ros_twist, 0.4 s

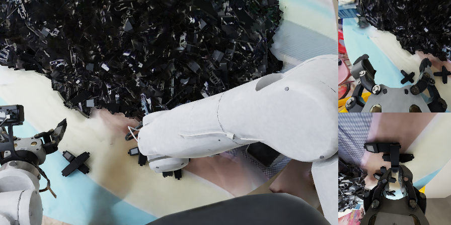R 318 -19 32, 0 0 -100, -99 11 0, 18. L 456 242 142, 79 -13 -59, -16 -99 0, 120. Camera 188 7 968, 25 -7 -97, -26 -97 0

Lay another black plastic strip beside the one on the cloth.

right_twist: {linear: {x: -0.001, y: 0.002, z: -0.011}, angular: {x: 0.00, y: 0.01, z: -0.01}}
right_gripper: {position: 0.000}
left_twist: {linear: {x: 0.000, y: 0.000, z: 0.000}, angular: {x: 0.00, y: 0.00, z: 0.00}}
left_gripper: {position: 0.120}
